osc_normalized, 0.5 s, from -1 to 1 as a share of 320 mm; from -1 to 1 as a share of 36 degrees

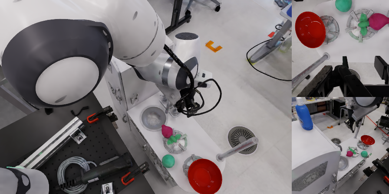R 626 -14 299, -4 -32 -95, 7 94 -32, 48. Camera 308 -209 1034, 25 41 -88, 85 -52 0

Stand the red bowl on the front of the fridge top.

[-0.061, -0.149, -0.161, -0.093, -0.045, 0.111, 0.04]
